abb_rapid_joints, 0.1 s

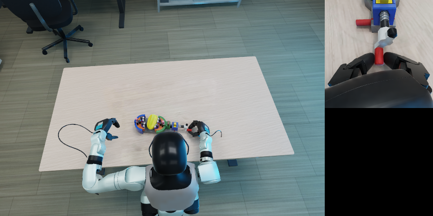R joints -19 -8 -13 16 -42 8 14, 303 -141 25, 13 73 -67, 98 -17 0, 14, tips -10 72 124, -9 93 122, -47 42 56. L joints 3 77 16 -12 -8 16 -22, 261 272 174, -3 -49 -87, 100 -7 0, 47, tips 13 52 127, 14 108 132, 46 40 54. Camera -112 27 1105, 47 -1 -88, -5 -100 -2
T_ROB_R: MoveAbsJ [-18.6,-7.6,-12.6,16.1,-41.9,7.6,13.6], vmax, fine, tool0;
T_ROB_R: g_MoveTo 13.7;
T_ROB_R: Set_thumb [-10.0,72.3,124.1];
T_ROB_R: Set_index [-9.1,93.4,122.5];
T_ROB_R: Set_middle [-46.9,42.4,55.7];
T_ROB_L: MoveAbsJ [2.8,77.3,15.5,-11.8,-8.0,16.1,-22.1], vmax, fine, tool0;
T_ROB_L: g_MoveTo 47.0;
T_ROB_L: Set_thumb [12.9,51.8,127.4];
T_ROB_L: Set_index [14.1,107.6,131.5];
T_ROB_L: Set_middle [45.8,39.6,54.2];

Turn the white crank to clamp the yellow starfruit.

T_ROB_R: MoveAbsJ [-16.5,-7.2,-12.1,12.0,-42.7,9.0,15.2], vmax, fine, tool0;
T_ROB_R: g_MoveTo 0.0;
T_ROB_R: Set_thumb [-10.0,72.2,124.1];
T_ROB_R: Set_index [-9.2,93.6,122.5];
T_ROB_R: Set_middle [-46.9,42.4,55.5];
T_ROB_L: g_MoveTo 52.9;
T_ROB_L: Set_thumb [12.8,52.0,127.4];
T_ROB_L: Set_index [14.1,107.4,131.5];
